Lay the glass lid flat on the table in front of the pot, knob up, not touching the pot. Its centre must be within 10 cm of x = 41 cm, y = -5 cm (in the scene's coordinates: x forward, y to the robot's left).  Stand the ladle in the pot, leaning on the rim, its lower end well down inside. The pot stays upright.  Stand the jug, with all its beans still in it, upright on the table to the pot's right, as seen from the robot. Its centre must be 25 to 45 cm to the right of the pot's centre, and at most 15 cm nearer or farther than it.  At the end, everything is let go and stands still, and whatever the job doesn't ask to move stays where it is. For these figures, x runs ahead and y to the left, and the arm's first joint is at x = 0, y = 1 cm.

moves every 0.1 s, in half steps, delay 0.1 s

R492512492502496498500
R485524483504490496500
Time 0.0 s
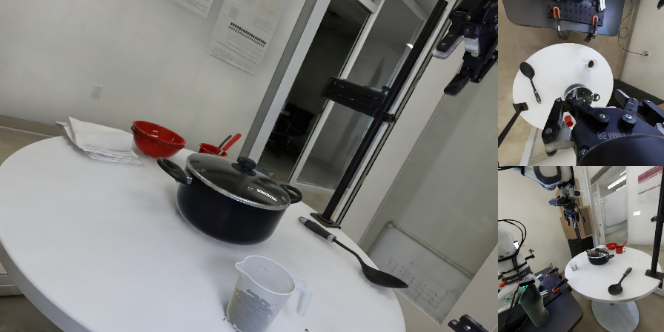C514 R565475380472595486422469446088e623383279

R466554464510480494491
R451578448514472489491
R441602433517464485486
R438612423519458483493
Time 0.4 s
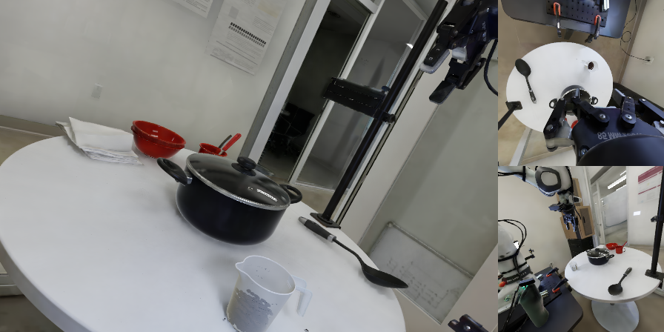C514 R560482375476596486426473438078e623383279

R436616421521456483487
R438616423521454483493
R438616425521454483488
R438616427521454483493
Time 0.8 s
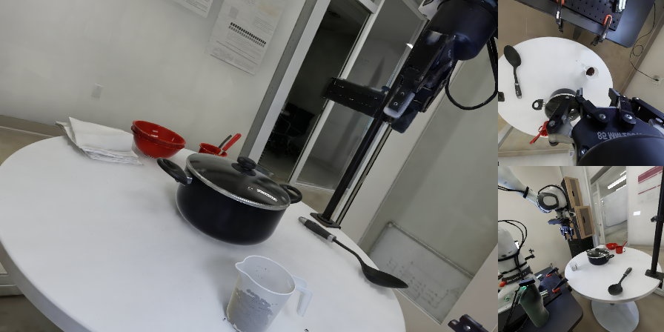C514 R549499363486599491439485422063e620382281

R437618429521454483487
R437622429521456483493
R437630433519460483489
R439638437517462485494
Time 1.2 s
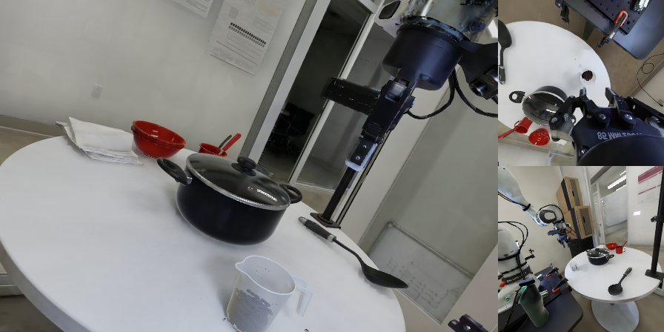C514 R539516351495600500459498409049e611381287

R446644451513470487492
R454650460510474490500
R467632478504484494500
R476610493500492496500
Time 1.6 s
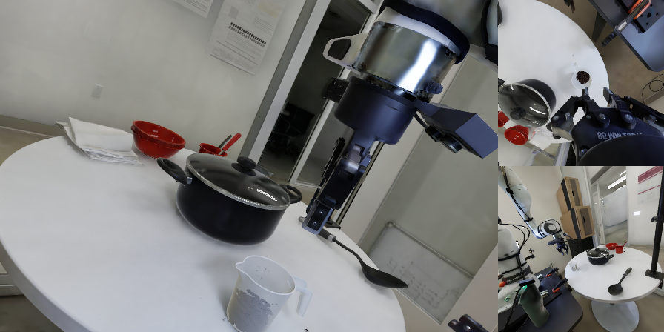C514 R533536343501600509476509403041e595383300

R480568507
R485536517
R487514517
R491502514
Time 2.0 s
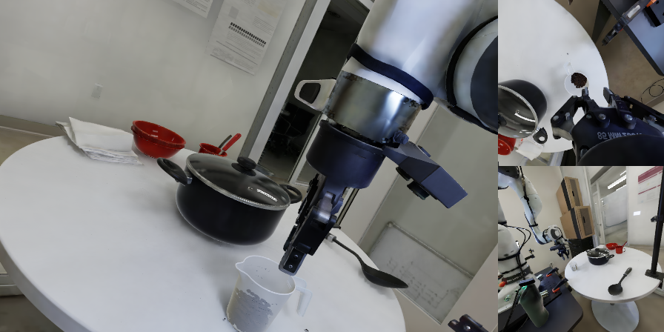C514 R531547341503600507478508403041e584387311

R492498510
R496498508
R498500504
hold
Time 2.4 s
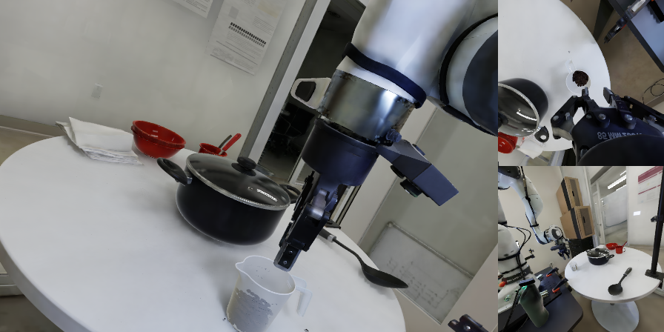C514 R530547343502600508478509403041e583388312

hold
hold
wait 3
R500516502
R500532504
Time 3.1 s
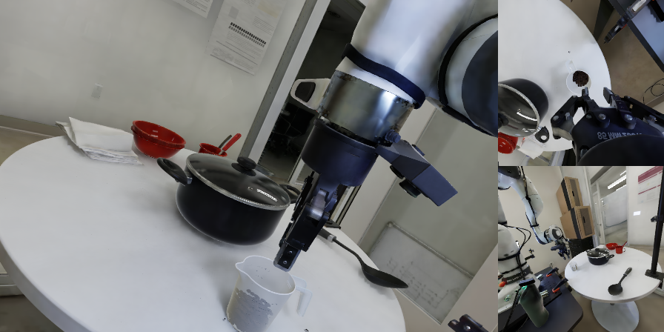C514 R530547343502600508478509403041e583388312

R500566508
R501594512
R500602510
R498598508
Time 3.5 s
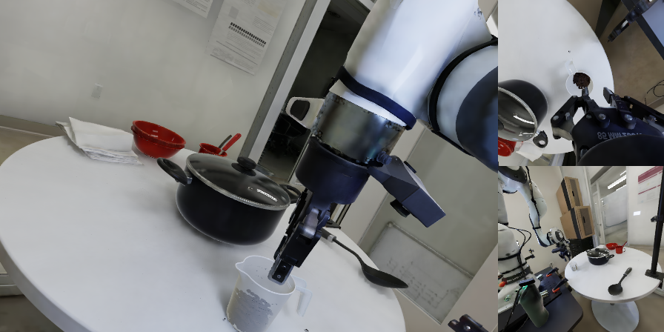C514 R531554344502600509478509403041e577392316

R494582506
R492564506
R490540506
R492522504
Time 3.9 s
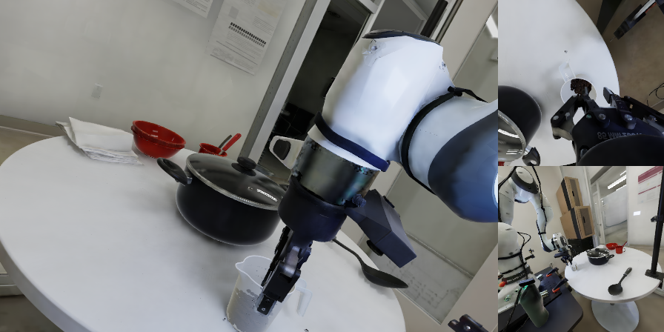C514 R531566345503600508478508403041e565400321

R494508504500500502460
R496500502500500502460
R498498502500502502462
R498498500500502500472
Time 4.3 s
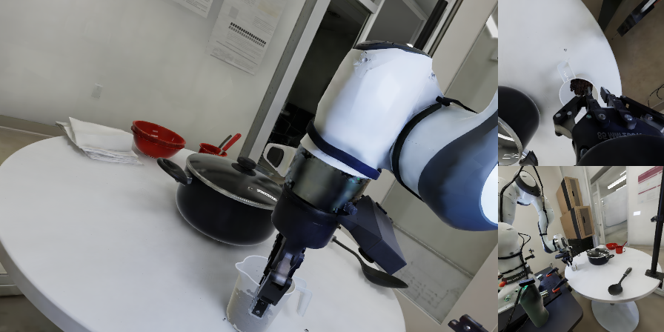C514 R531568345503600508478509403023e562403321

R498498498500500500482
R498498498500500500492
R502484496
R502468496
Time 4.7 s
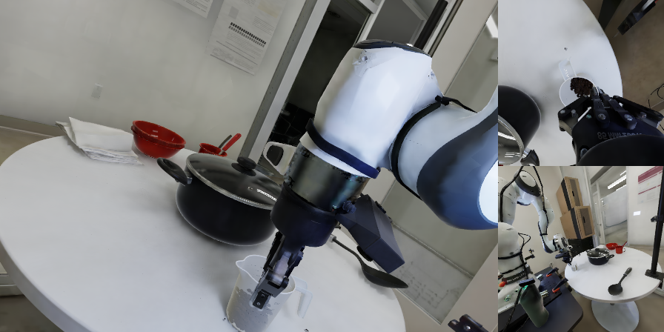C514 R530568346502600508477509403004e562403321

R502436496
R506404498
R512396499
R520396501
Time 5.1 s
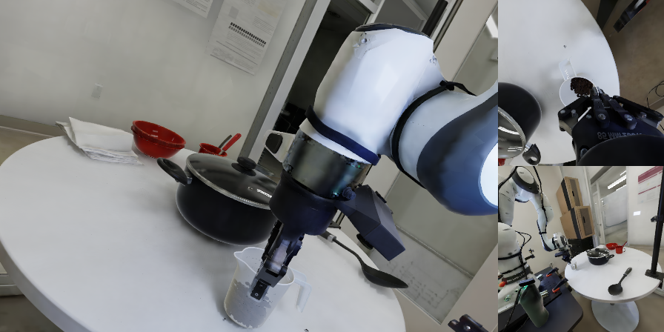C514 R528563345501600508476508403004e567399321

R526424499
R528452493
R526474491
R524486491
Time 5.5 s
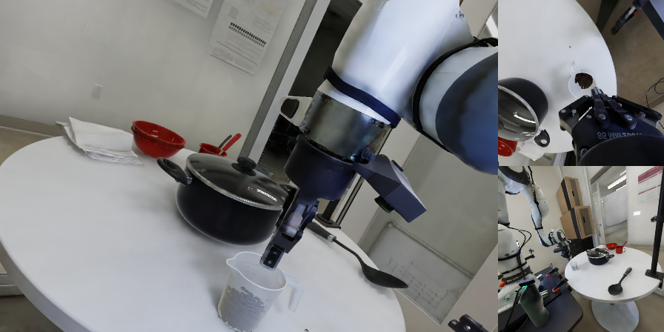C514 R528553346501600509476509403000e577392318

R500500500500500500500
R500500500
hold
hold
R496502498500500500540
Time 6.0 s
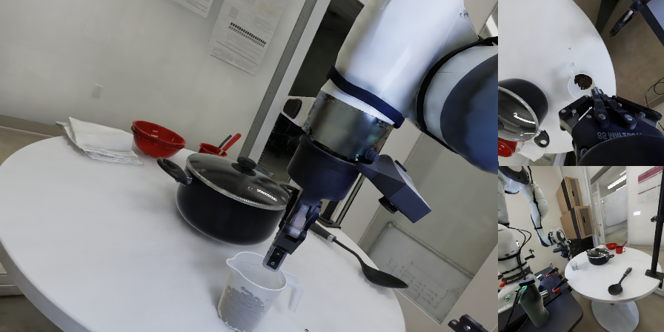C514 R529553346501600509476509403000e577392318

R492504496500500498540
R488508495500502498537
R486512495500502498528
R486534497500502498518
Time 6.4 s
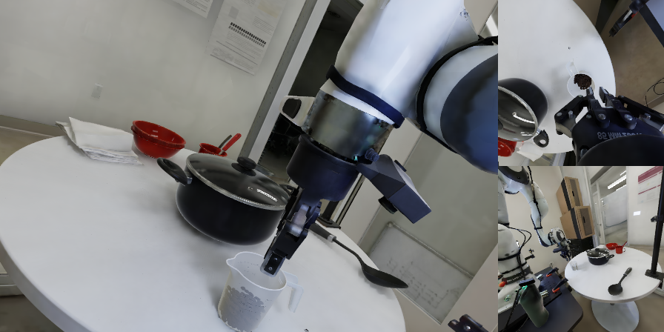C514 R528553345501600509477509403027e577392318

R490554502500502496509
R492570506
R492578508
R490574508
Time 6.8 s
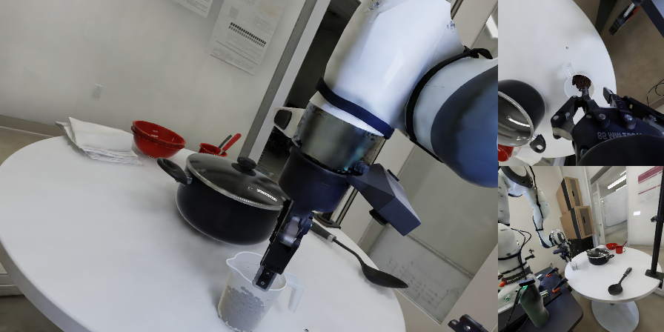C514 R528558345502600509476509403040e572395319

R490568510
R490548508
R490530508
R490516506500500502460
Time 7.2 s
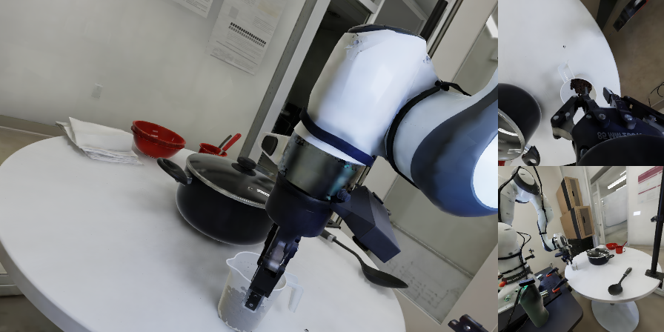C514 R528566345503600508476509403040e564401321

R492508506500500502460
R494506504500500502463
R494508504500500502473
R496508504500500502483
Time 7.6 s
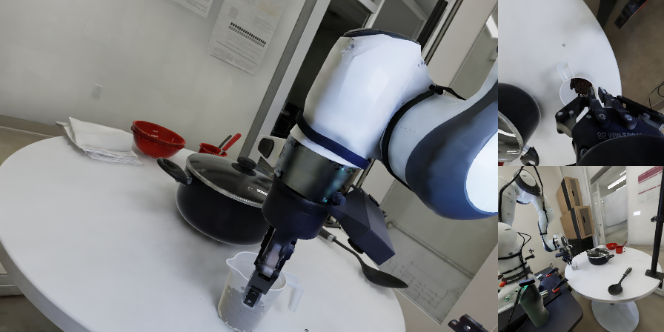C514 R527566345503600508476509403012e563402322

R498508502500500500493
R502492500
R502476498
R502444498
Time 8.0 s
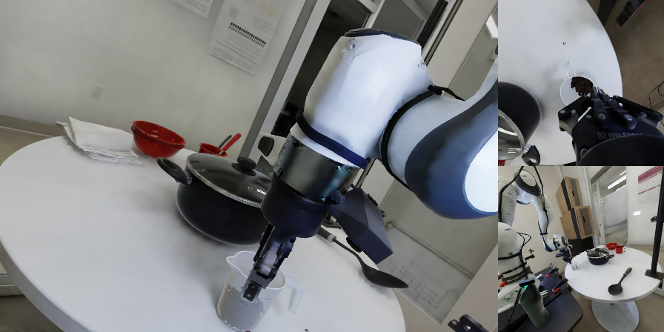C514 R526566346502600508476509403004e564402322

R502412498
R506398500
R514396501
R524418497
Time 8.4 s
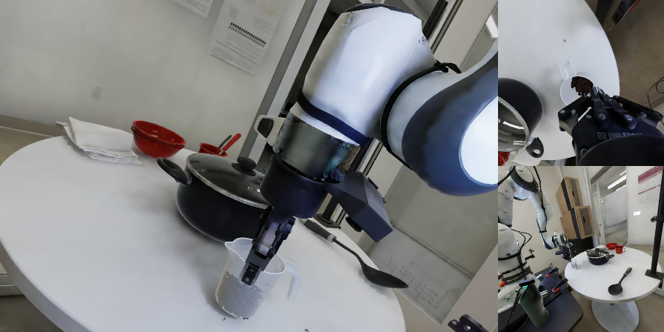C514 R523560347501600508474508404004e569398322

R530444493
R529464489
R525476489
R522480491
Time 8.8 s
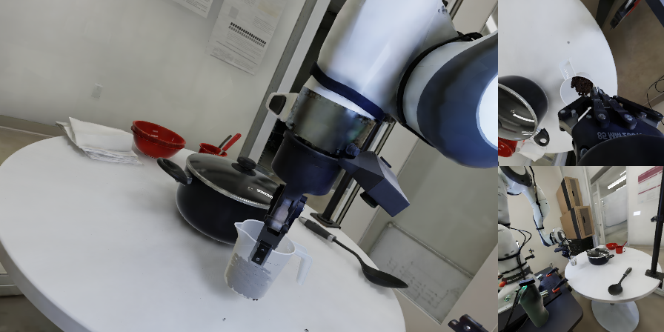C514 R524554347501600508475508404004e576393319

R520480493
R516478495
R510482498
R506488500
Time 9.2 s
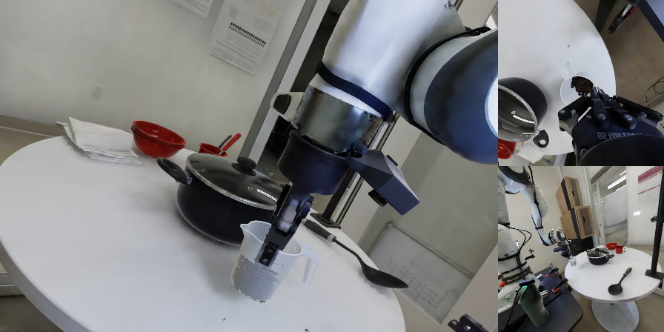C514 R526553346502600508475508403004e577392318

R502494500
hold
R498504500
R496506500
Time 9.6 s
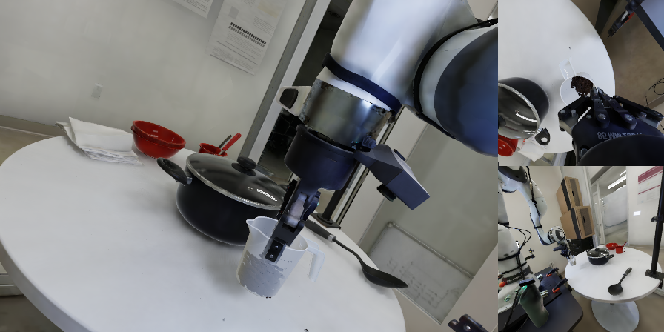C514 R527550346503600508476509403004e579391316

R496506502
R496506500
R496506502
R496506502
R496506502
R496506502
R496504502
R494504502
R494502502
R496502502
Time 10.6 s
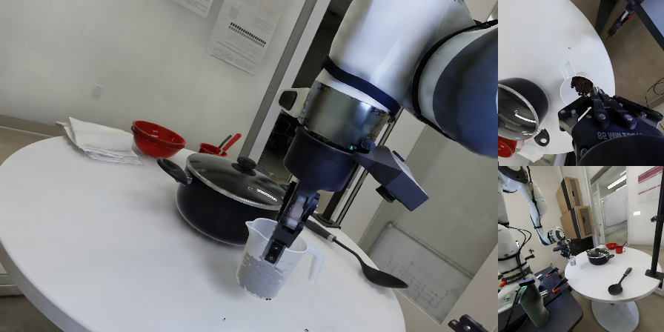C514 R527551346503600508476509403004e579391317

hold
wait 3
R508486510
R519472521
R540446550
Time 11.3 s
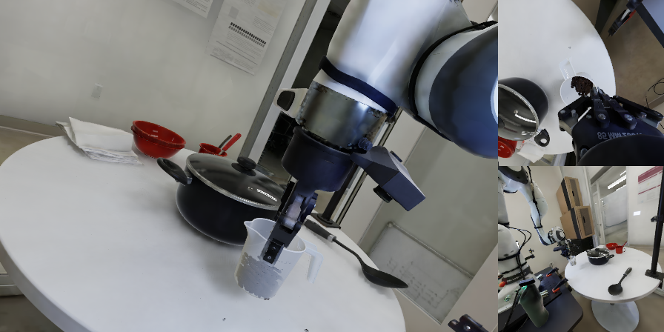C514 R527551346503600508476508403004e579391317

R560420575
R579404602
R594396616
R594406626
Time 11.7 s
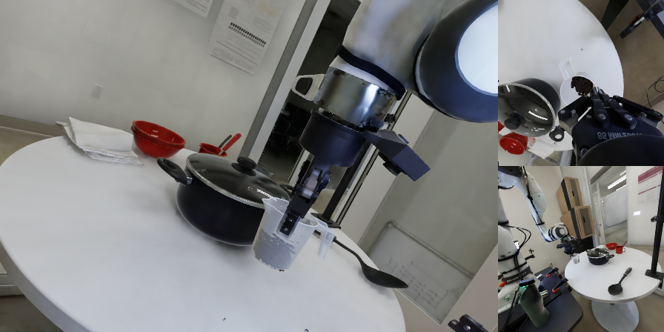C514 R532543360501600507474507404004e586388316

R590416630
R579434640
R569450651
R560466659
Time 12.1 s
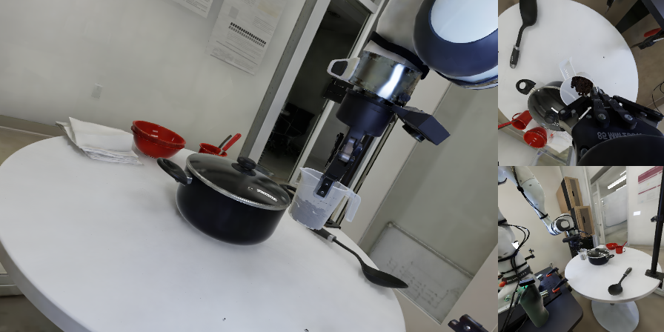C514 R545532381502600509475509404004e594385313

R552480664
R544496668
R540508672
R536514676
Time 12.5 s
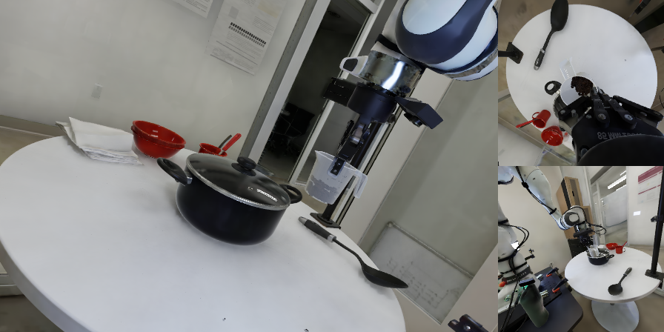C514 R553527402502599511475511404004e595387318

R535518679
R531520683
R527524683
R521530685
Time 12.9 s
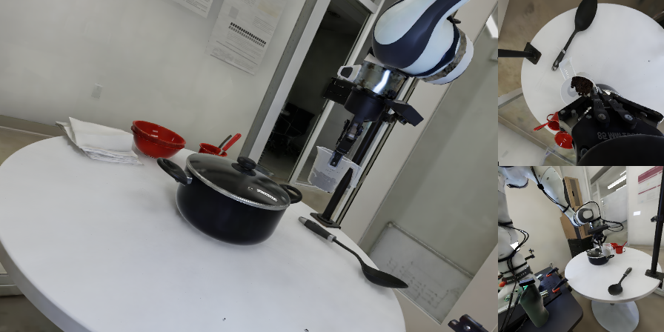C514 R561527430502599510475511404004e594395334

R515536688
R503550686
R493562687
R478594665
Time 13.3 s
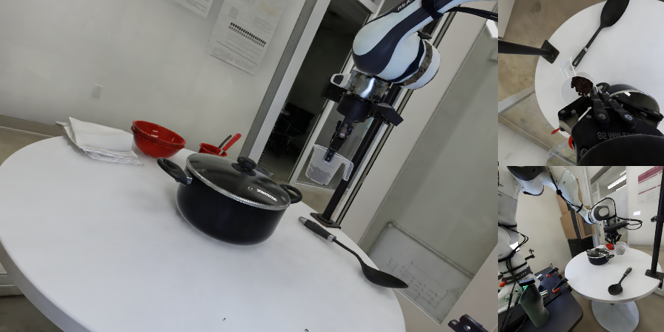C514 R565530456503599510475510404004e593409350

R469622646
R471652607
R476668579
R482648551
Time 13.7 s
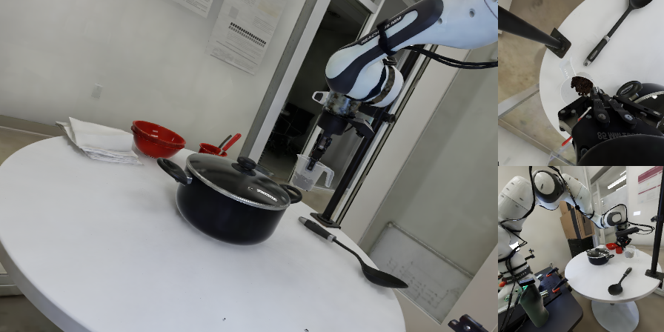C514 R562546474503600509475509404004e590431363

R486620533
R487580525
R489554521
R489528517
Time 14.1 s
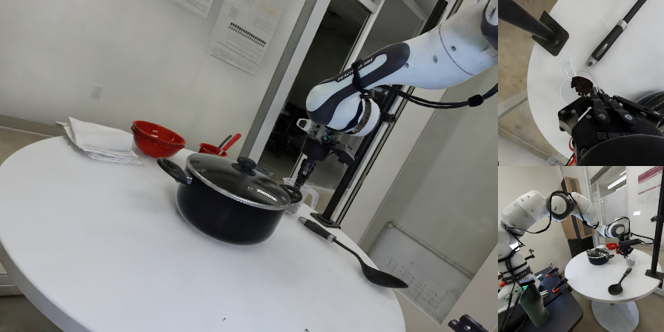C514 R562564477503600507475508404004e589448369

R491514512
R492510508500496500537
R494508504500496500537
R494508500500498500534
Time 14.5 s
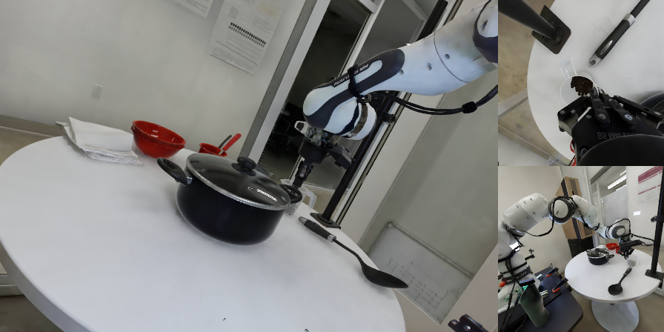C514 R561566479502600508475509404011e589451369

R496508498500498500525
R498506498500498500515
R500502500500500500506
hold
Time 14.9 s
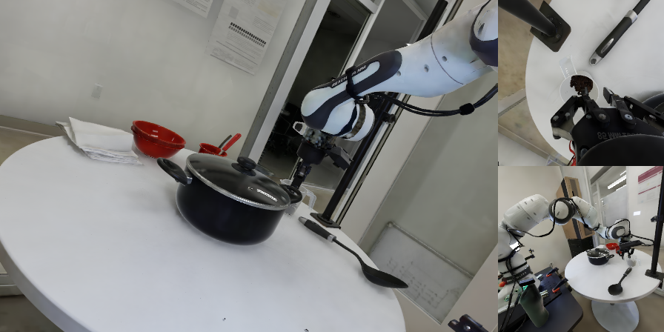C514 R560567479502600508476509403041e588452369

hold
hold
hold
hold
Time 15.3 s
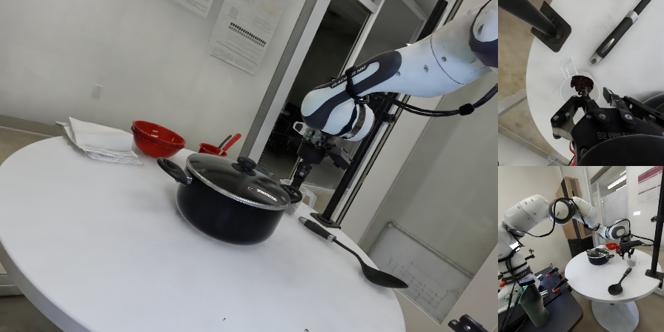C514 R560567479502600509476509403040e588452369

R500480496
R500462494
R491430482
R482400467
R456394426494506500507
R433398387490510500507
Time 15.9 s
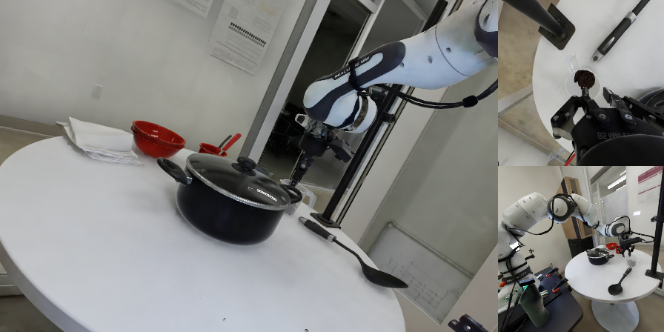C514 R558560480501599511476511403041e587447368

R415408354488514499510
R408414334488516499505
R412416326488518499510
R418416326490520498506
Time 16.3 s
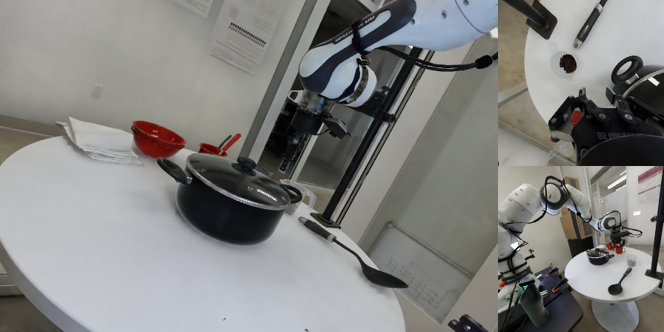C514 R543548467500600507472507404053e582432362

R424414329492520500510
R426414331492520500505
R430418339494518500509
R435422345494518498505
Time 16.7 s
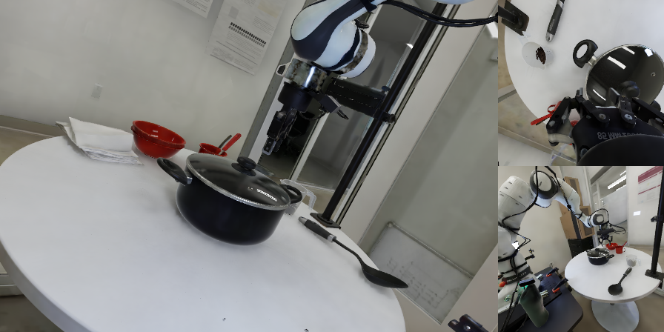C514 R527537447500600503464503407064e577418351

R452436370494514498506
R469448393494512498500
R492466426496508498500
R510480451496508498500
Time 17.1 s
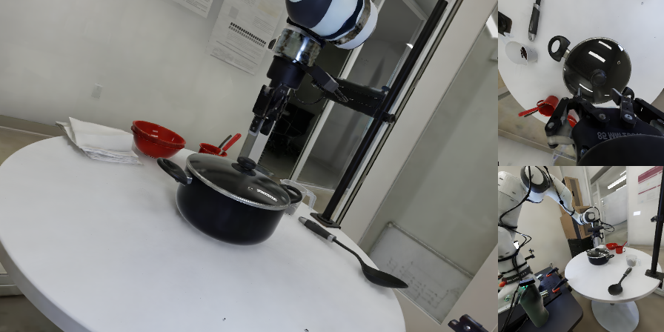C514 R516528431500600501460501409070e575409343

R518490465498506498500
R519492471
R517492475
R515490477
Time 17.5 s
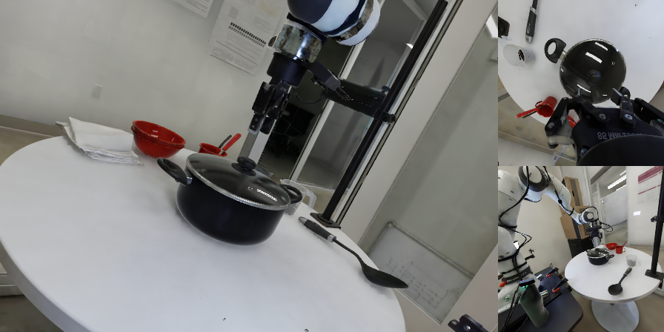C514 R516528429500600500458500409070e575407341

R513490479
R509492486
R506496492
hold
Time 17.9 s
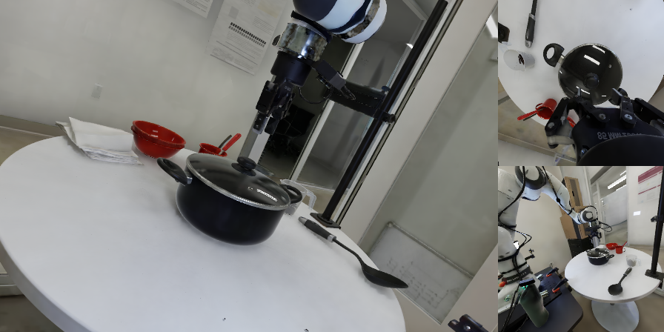C514 R517527426500600500457500410070e576405339

R498502502
R496504506
R494504506
R496504506
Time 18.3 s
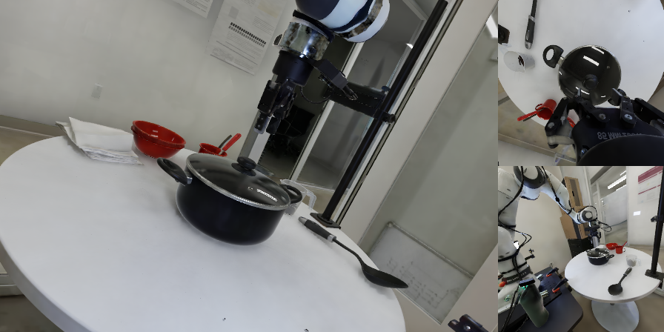C514 R518526425500600500457500410070e577404339

R496504506
R496504506
R498504504
R498504504
R498504504
R496520504
R494536506
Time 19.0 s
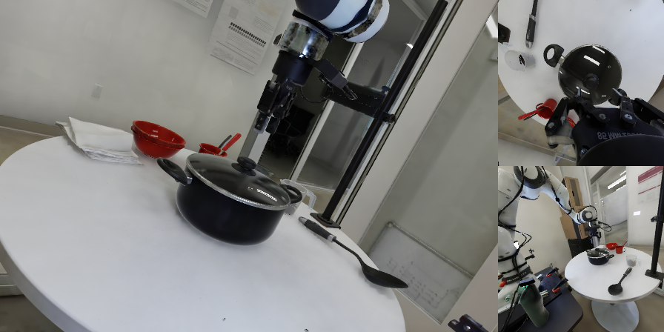C514 R518526426500600500457500410070e577405339

R492566506
R492592508
R492594506
R492588508
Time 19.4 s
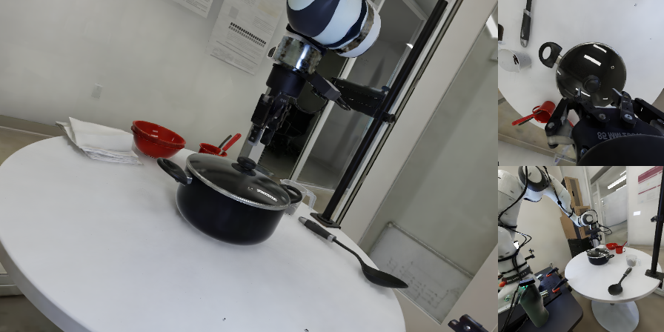C514 R518535426500600500457500410070e575408342

R492566508
R492548510
R493524512
R493510512
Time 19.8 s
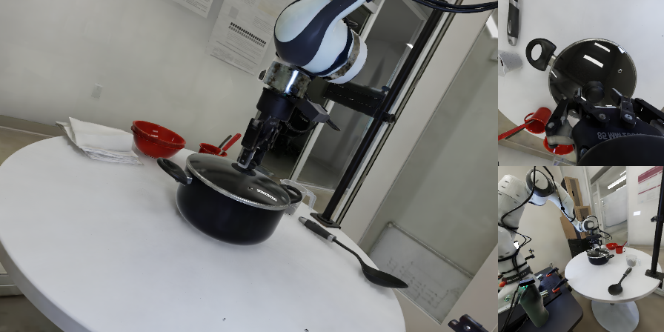C514 R518546425500600500457500410070e573413345

R493500512500500500460
R494496510500500500460
R494498508500500500460
R496498506500500500460
